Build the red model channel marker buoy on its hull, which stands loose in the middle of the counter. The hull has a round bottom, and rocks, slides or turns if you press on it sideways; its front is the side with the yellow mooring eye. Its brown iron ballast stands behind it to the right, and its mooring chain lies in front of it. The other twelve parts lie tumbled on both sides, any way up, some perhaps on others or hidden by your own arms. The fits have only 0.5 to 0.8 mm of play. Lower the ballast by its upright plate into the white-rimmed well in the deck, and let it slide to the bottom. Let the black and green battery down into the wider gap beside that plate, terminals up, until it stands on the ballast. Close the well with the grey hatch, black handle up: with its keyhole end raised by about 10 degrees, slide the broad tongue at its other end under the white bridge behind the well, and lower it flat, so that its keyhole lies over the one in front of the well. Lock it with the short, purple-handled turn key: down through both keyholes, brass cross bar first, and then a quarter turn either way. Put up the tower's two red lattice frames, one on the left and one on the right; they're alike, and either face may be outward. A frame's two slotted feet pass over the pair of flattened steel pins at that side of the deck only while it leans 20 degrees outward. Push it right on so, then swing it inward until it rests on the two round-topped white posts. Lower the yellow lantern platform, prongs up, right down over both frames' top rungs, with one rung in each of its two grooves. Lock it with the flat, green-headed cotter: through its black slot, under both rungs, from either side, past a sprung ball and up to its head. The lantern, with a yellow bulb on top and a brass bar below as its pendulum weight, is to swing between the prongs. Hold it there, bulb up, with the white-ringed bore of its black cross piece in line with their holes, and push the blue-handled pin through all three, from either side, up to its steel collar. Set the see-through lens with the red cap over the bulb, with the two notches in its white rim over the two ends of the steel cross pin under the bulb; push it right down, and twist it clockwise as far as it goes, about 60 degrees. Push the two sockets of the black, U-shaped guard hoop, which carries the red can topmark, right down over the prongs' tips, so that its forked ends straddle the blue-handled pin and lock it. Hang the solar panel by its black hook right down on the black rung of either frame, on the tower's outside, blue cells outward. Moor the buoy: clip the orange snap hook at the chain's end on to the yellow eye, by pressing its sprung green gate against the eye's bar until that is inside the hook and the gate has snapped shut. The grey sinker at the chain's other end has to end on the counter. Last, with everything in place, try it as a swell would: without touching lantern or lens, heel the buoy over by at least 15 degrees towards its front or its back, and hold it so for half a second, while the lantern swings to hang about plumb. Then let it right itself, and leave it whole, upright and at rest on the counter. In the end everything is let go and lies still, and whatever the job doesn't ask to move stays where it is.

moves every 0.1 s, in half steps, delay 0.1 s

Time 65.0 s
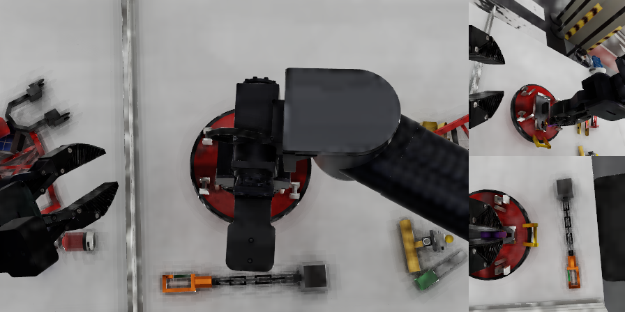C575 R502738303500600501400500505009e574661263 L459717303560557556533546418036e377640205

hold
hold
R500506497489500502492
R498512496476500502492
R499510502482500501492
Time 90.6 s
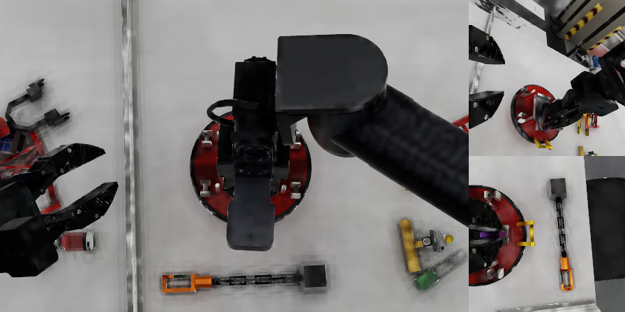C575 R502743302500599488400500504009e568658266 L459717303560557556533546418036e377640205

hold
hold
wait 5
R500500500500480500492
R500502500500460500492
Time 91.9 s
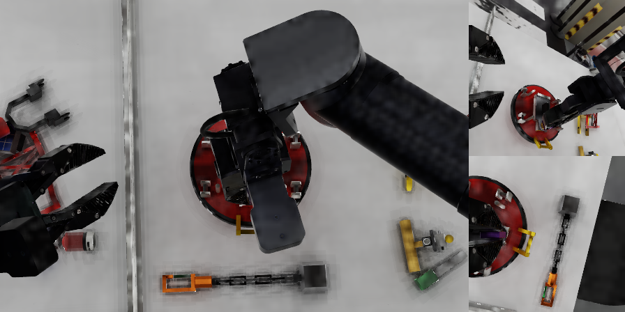C575 R502743301504599489407500464009e558651271 L459717303560557556533546418036e377640205

R500502503498452499492
R500502503501454498492
R499502502501454498492
R499502502501452498492
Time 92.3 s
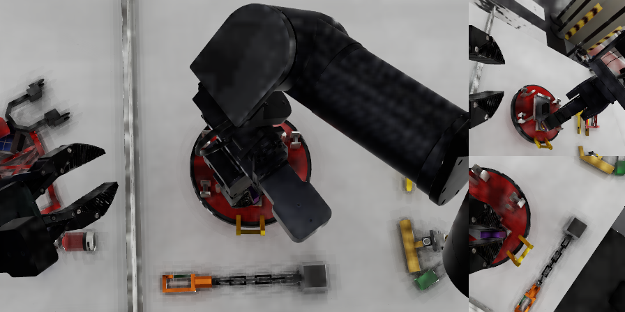C575 R502743301507599490425499434009e549645273 L459717303560557556533546418036e377640205

R499502502501452498492
R499502502501450498492
R497502500501450498492
R496502502500450497492
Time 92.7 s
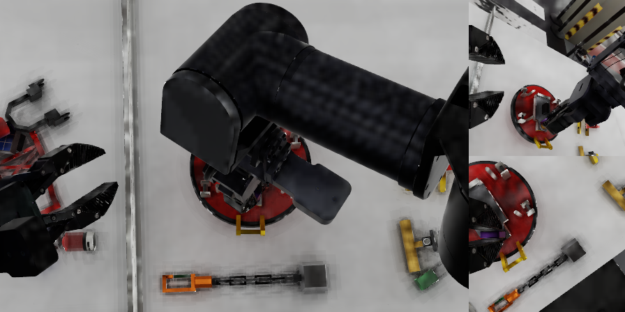C575 R502743301509599494453499412009e547641275 L459717303560557556533546418036e377640205

R497502500500450497492
R497502500501450498492
R499502502503450500492
R499502502503450500492
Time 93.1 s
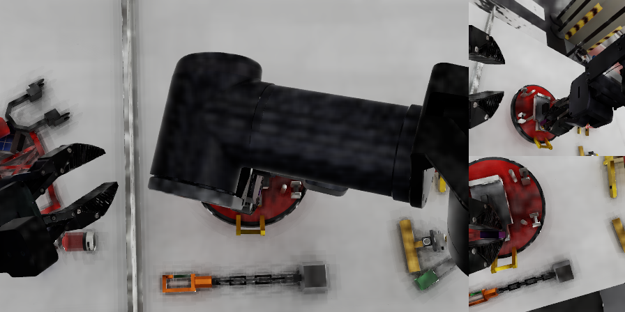C575 R502743301511599497486499401009e547638276 L459717303560557556533546418036e377640205

R499502502503470500492
R499502502500490500492
hold
hold
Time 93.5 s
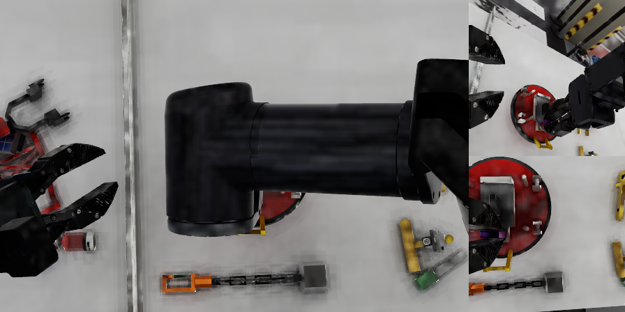C575 R502743301512599499498499400009e548634277 L459717303560557556533546418036e377640205

hold
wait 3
R497496500502498501514
R499492502502498501508
R499492502500500500506
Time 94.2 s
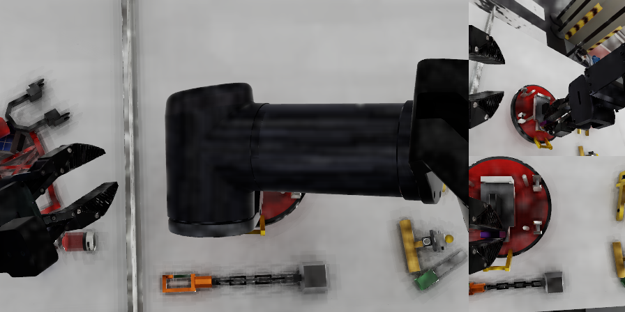C575 R502743300512599499499499400016e548634277 L459717303560557556533546418036e377640205

R500494507
R498496506
R498496503
R498496503
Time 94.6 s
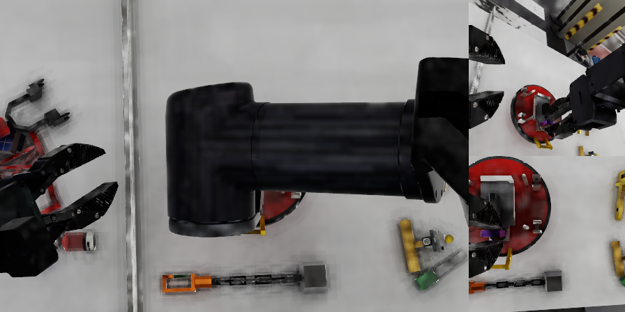C575 R502743301512599499499499400016e548634277 L459717303560557556533546418036e377640205

R498498503
R498498503
hold
hold
hold
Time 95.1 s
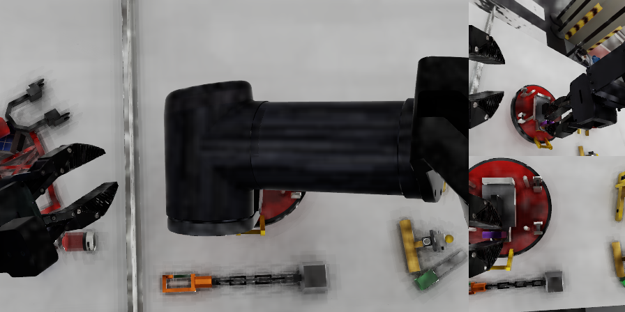C575 R502742301512599499499500400016e548633277 L459717303560557556533546418036e377640205

hold
R498490499
R497480500
R496464502
R496454502
R526462505510496497536
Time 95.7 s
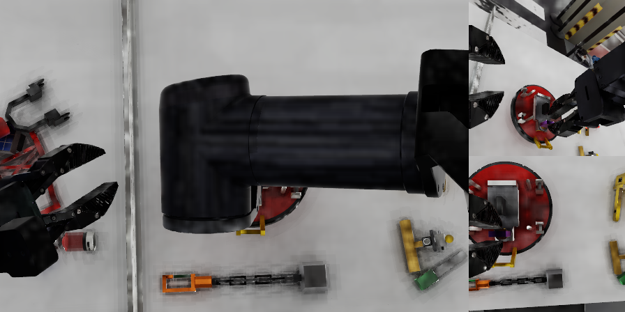C575 R501736301512599499499499400016e550630278 L459717303560557556533546418036e377640205

R558472509518494493536
R570480503516494492527
R566492502518492493530
R570504503518490493523e550492503
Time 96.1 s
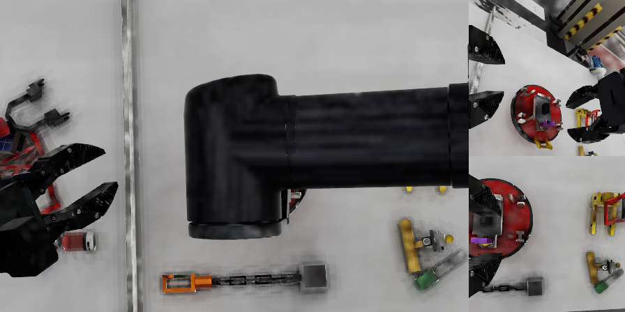C575 R514732304517598514504514401056e558628279 L459717303560557556533546418036e377640205

R572514497516492492516e547490501
R553508503512494494506
R554512501511494496500
R564514506516494495500
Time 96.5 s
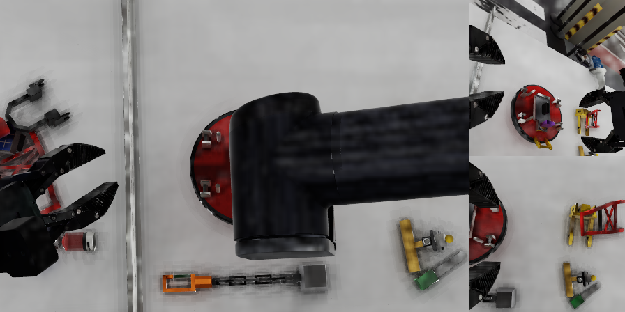C575 R525734305519595526510524403072e567627279 L459717303560557556533546418036e377640205

R577522501516494492500e537492498
R552518494508496493500e513478502
R557512508512494491500
R563516513518494493500
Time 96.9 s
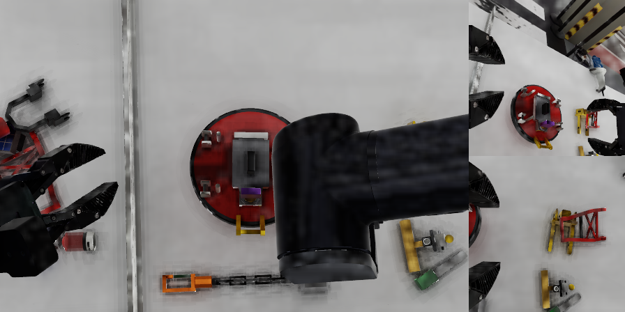C575 R537737306522591536515534407072e573627279 L459717303560557556533546418036e377640205

R572526502516494492500
R552522497509496494500e515496496
R541522499506496495500e504488501
R539516512509496494500
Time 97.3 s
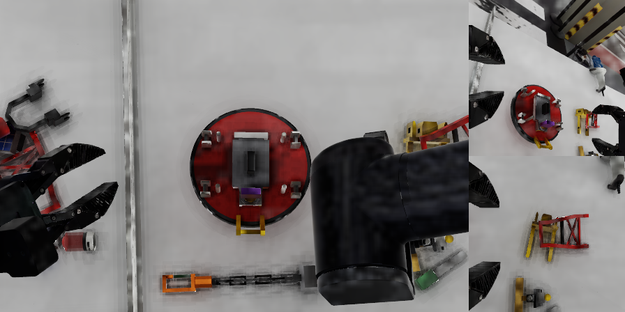C575 R548741307524586545519541411072e578628278 L459717303560557556533546418036e377640205

R535518507507496498500
R530516503504498498500
R524514501504500498500e500498500
R517512501504500498500e496496502
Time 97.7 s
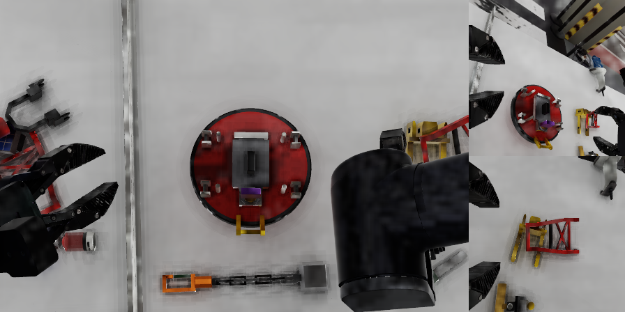C575 R553744309524584549521545413072e579628277 L459717303560557556533546418036e377640205

R518508503
R515508504501498498500
R514508505504498498500
R516508502
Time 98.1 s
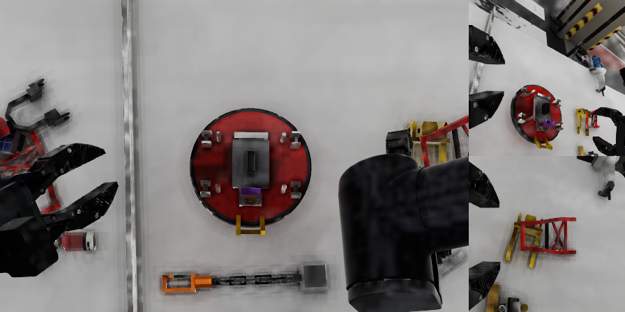C575 R555745310525582552523547415072e579629277 L459717303560557556533546418036e377640205

R514508498
R508504499
R504502498
hold
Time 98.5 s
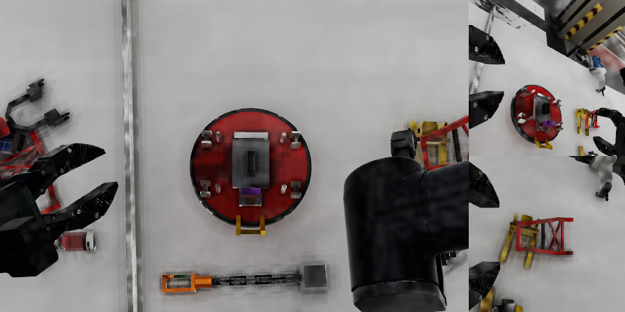C575 R557746310525582552523547415072e579629277 L459717303560557556533546418036e377640205

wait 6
R516520515
R534540528
R539540527
R532542527
R524546531
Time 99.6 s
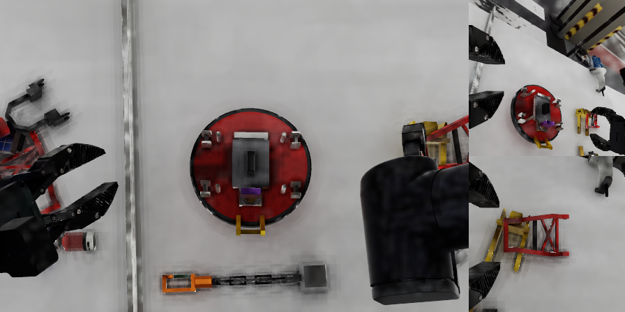C575 R563754316525582552523547415072e580632276 L459717303560557556533546418036e377640205

R517532518
R510520510
R503520512
R503514510
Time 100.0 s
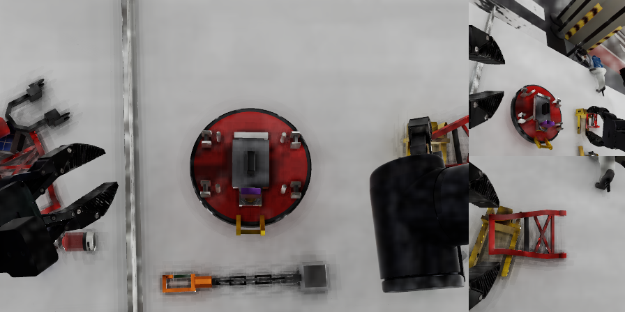C575 R565760319525582552523547415072e579634276 L459717303560557556533546418036e377640205

R500506503
R497500500499500502460
R494500501499500502460
R498498503500500500460
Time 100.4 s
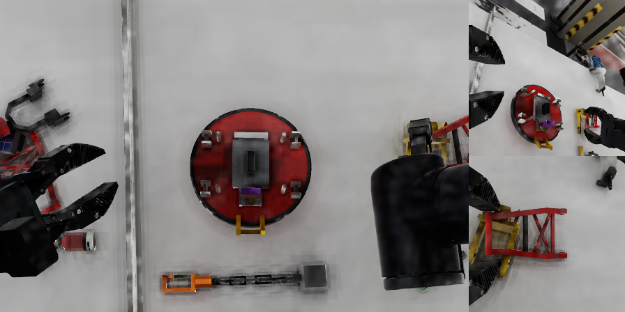C575 R565761319525582551523546414056e578635276 L459717303560557556533546418036e377640205

R499498502502500501460
R499498502500500500460
R498500499500500500460
R499488502
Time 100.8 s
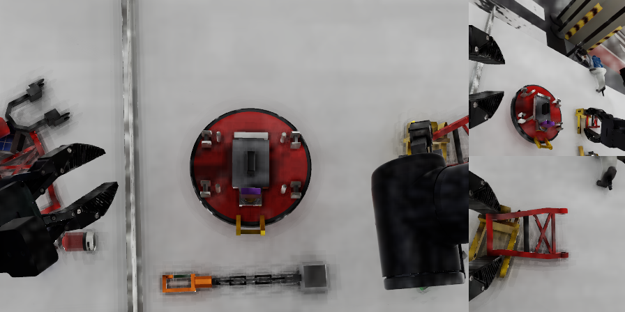C575 R565761319525582551523546414056e579634276 L459717303560557556533546418036e377640205

R499478502
R499454502
R500434500
R499454504
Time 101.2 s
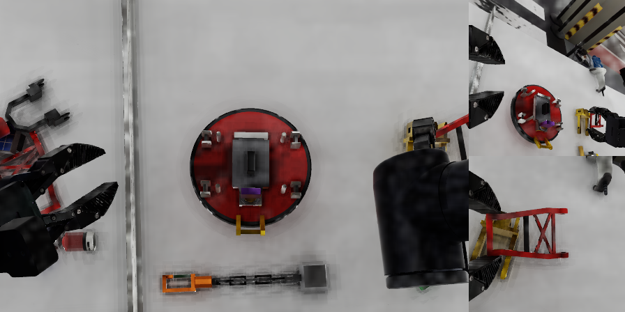C575 R566753319525582551523546414056e580631277 L459717303560557556533546418036e377640205

R498484503
R501498498
hold
hold
